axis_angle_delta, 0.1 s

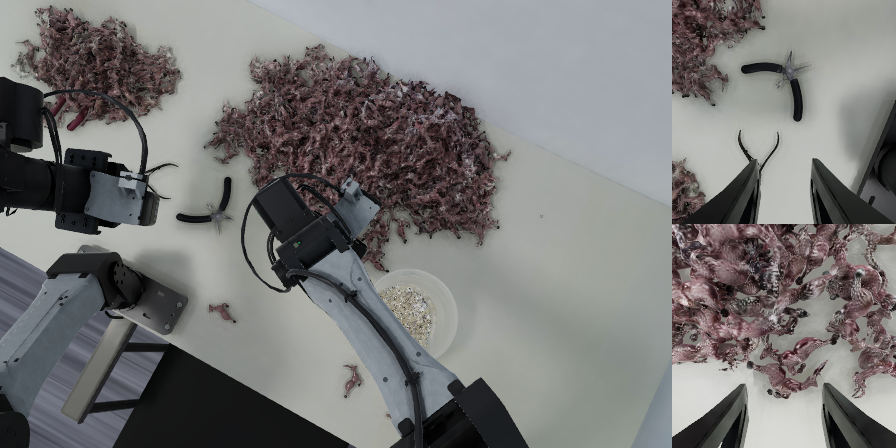R 222 40 27, 24 -5 -97, -14 -99 1, 49. L 139 316 135, 24 -28 -93, -94 -32 -14, 36. Camera 152 6 753, 13 6 -99, 45 -89 0

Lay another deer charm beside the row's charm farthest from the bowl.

right position: -0.2 -0.5 -0.9; rotation: -0.45 0.07 0.89 1.1; gripper: 5.0
left position: 0.0 0.0 0.0; gripper: 3.7
